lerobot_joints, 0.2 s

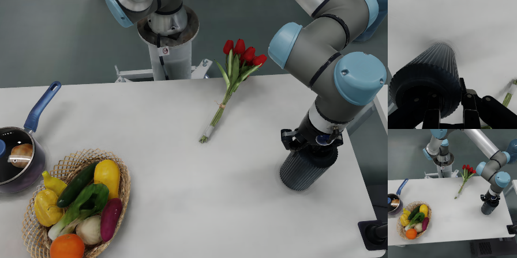R joints 156 -121 -74 -75 89 45, 411 577 167, -1 0 -100, 34 -94 0, 26. Camera 796 459 858, -43 -19 -88, -41 91 1
{"j1.pos": 155.6, "j2.pos": -120.9, "j3.pos": -74.2, "j4.pos": -75.0, "j5.pos": 89.2, "j6.pos": 45.2, "grip.pos": 30}

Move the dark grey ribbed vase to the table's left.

{"j1.pos": 155.6, "j2.pos": -120.7, "j3.pos": -74.3, "j4.pos": -75.1, "j5.pos": 89.2, "j6.pos": 45.2, "grip.pos": 53}
